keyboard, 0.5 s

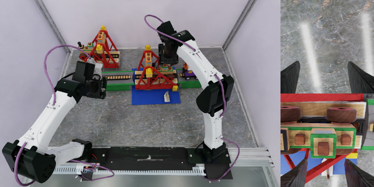R 119 650 546, 0 87 49, 100 -1 2, 43. L -226 669 381, 11 82 56, 98 0 -19, 54. Camera 850, -3 87 49, 100 3 0

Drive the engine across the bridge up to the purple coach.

R> f14 w4 x1
